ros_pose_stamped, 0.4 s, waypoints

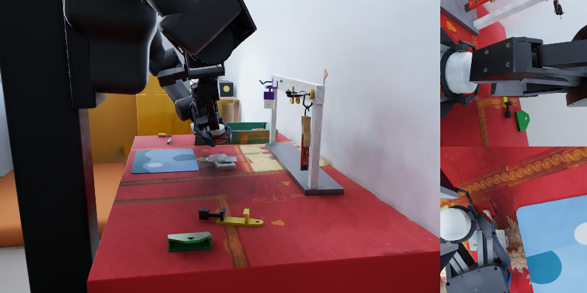R 211 -60 154, 18 27 -94, 15 94 30, 51. L 229 -49 99, 18 -96 -22, -96 -13 -24, 41. Camera 73 -1070 334, 15 96 -24, 99 -15 0
right_pose: {position: {x: 0.2110, y: -0.0597, z: 0.1538}, orientation: {x: 0.086, y: 0.982, z: 0.146, w: 0.080}}
right_gripper: {position: 0.0514}
left_pose: {position: {x: 0.2289, y: -0.0494, z: 0.0993}, orientation: {x: 0.535, y: -0.568, z: 0.528, w: 0.336}}
left_gripper: {position: 0.0410}

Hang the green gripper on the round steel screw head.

right_pose: {position: {x: 0.2026, y: -0.1097, z: 0.1587}, orientation: {x: 0.038, y: 0.992, z: 0.109, w: 0.055}}
right_gripper: {position: 0.0569}
left_pose: {position: {x: 0.2272, y: -0.0267, z: 0.1125}, orientation: {x: 0.559, y: -0.530, z: 0.554, w: 0.316}}
left_gripper: {position: 0.0000}
